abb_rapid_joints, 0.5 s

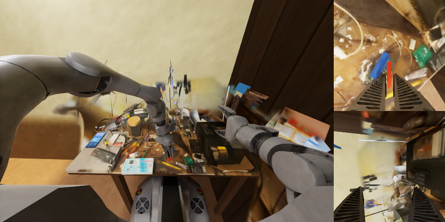R joints -125 9 8 -168 98 -11 -55, 193 -241 296, 95 3 -30, -30 0 -95, 119. L joints -16 16 128 -76 -138 55 7, 178 0 21, -16 -23 -96, -56 -78 28, 17. Base. Camera -237 23 592, 86 0 -50, 0 -100 0
T_ROB_R: MoveAbsJ [-125.1,8.7,8.5,-167.7,97.6,-11.2,-54.6], vmax, fine, tool0;
T_ROB_R: g_MoveTo 119.1;
T_ROB_L: MoveAbsJ [-15.5,16.1,128.2,-76.3,-137.9,55.4,7.3], vmax, fine, tool0;
T_ROB_L: g_MoveTo 17.1;
Set_base [0.0,0.0,0.0];

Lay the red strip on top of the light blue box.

T_ROB_R: g_MoveTo 119.0;
T_ROB_L: MoveAbsJ [-15.6,16.1,128.2,-76.3,-137.9,55.4,7.3], vmax, fine, tool0;
T_ROB_L: g_MoveTo 1.8;
Set_base [-0.1,0.0,0.0];
